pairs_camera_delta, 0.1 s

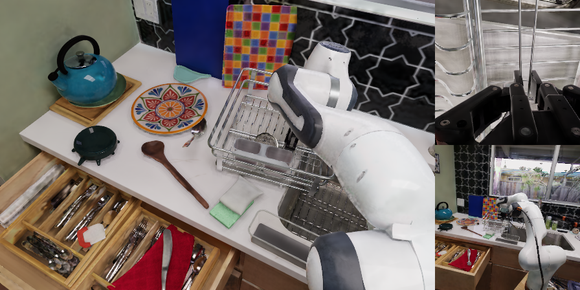R 199 22 935, -16 69 70, -33 63 -70, 15. Camera 1002, -1 -67 -74

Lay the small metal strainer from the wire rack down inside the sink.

position x=+8 y=-52 z=-54 rotation rx=+0.5 ry=-0.1 rz=-0.2 grip=-15
